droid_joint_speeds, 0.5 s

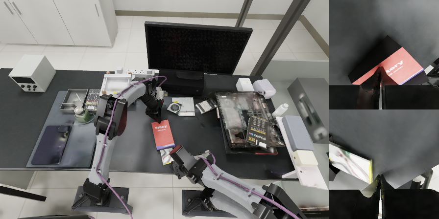R joints 47 56 16 -26 10 111, 144 -74 13, 40 17 -90, -83 -36 -44, 0. L joints -19 136 111 -62 33 3, 376 3 38, -15 -53 -84, -34 -77 55, 0. Camera -90 -34 834, 56 1 -83, 3 -100 1

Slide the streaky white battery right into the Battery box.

[-0.04, 0.08, 0.00, 0.14, 0.01, 0.00, 1.00, 0.00, 0.00, 0.00, 0.00, 0.00, 0.00, 1.00]
